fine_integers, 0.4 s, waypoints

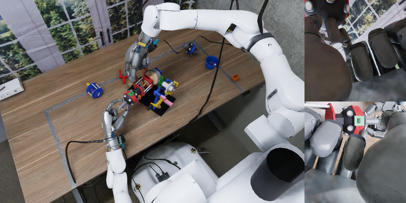R 493 59 316, -68 35 -64, -64 12 76, 31, tips -59 -133 236, -57 -174 236, -24 -130 145, -1 -129 144, 15 -131 138. L 476 126 196, 27 -96 7, 95 28 11, 30, tips -56 149 221, -56 187 221, -26 152 124, -7 162 127, 13 158 114. Camera -15 290 1093, 42 -27 -87, -54 -84 0
49314,5945,31609,15257,-20413,-10720,3127,-5880,-13346,23587,-5703,-17367,23643,-2426,-13021,14485,-128,-12912,14426,1512,-13148,13842,47595,12619,19569,10201,12061,-9415,2965,-5592,14886,22144,-5581,18723,22111,-2569,15213,12436,-742,16196,12705,1346,15768,11369

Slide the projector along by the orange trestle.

50323,-2385,31797,16910,-20834,-10764,3307,-5871,-13371,23580,-5681,-17310,23629,-2426,-13022,14484,-125,-12907,14439,1511,-13152,13836,47847,16366,22123,9584,12711,-9571,3232,-5554,14962,22124,-5549,18647,22095,-2567,15210,12441,-742,16196,12705,1345,15770,11366
